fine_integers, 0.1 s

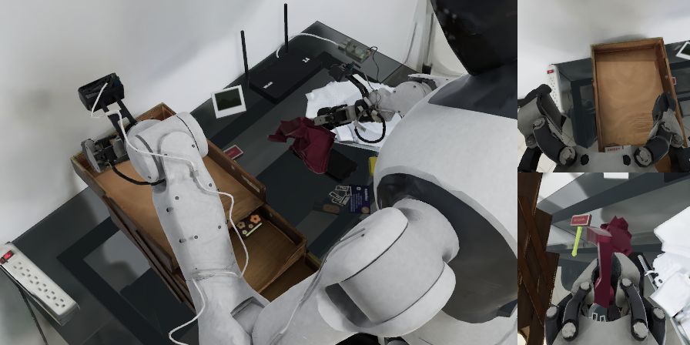R 450 -245 111, 76 40 -51, 9 -84 -53, 16. L 558 243 358, 79 -12 -60, -16 -99 -1, 120. Camera -110 595 1137, 42 -47 -78, -74 -67 0
45034,-24468,11081,-23292,2103,-11243,1589,55804,24278,35790,27438,-2297,13750,12020

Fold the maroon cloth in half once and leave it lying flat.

45020,-24748,10979,-23311,2139,-11259,1228,55804,24278,35790,27438,-2297,13750,12020
